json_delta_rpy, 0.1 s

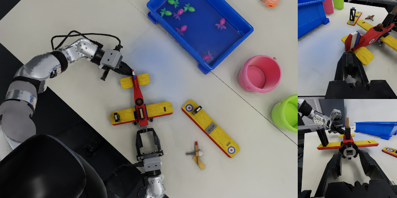R 190 -62 44, 61 79 -2, 79 -61 0, 43. L 303 102 36, 27 -87 -41, -95 -31 2, 0. Camera 192 -68 905, 10 8 -99, 65 -76 0

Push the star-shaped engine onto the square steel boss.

{"right": {"position": {"x": 1.8, "y": 2.4, "z": -0.5}, "grip": 0.00}, "left": {"position": {"x": 0.0, "y": 0.4, "z": 0.0}}}
